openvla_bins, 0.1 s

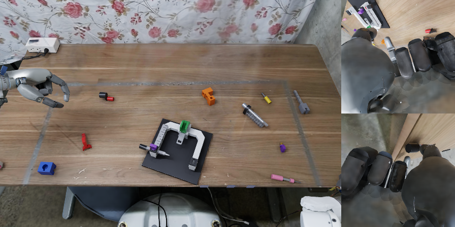R 624 230 858, 31 -12 95, -90 -35 25, 28, tips -51 -134 239, -49 -171 238, -18 -133 140, 0 -134 138, 15 -145 126. L -325 -34 754, 58 70 41, 13 -58 80, 21, tips -60 148 217, -60 177 217, -27 150 121, -12 153 121, 8 162 108. Camera 866, 0 -55 -84

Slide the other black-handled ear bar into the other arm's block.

129 127 129 128 129 127 81 128 128 128 128 128 128 128 128 128 128 128 128 128 128 128 128 128 128 128 128 128 63 128 128 128 128 128 128 128 128 128 128 128 128 128 128 128
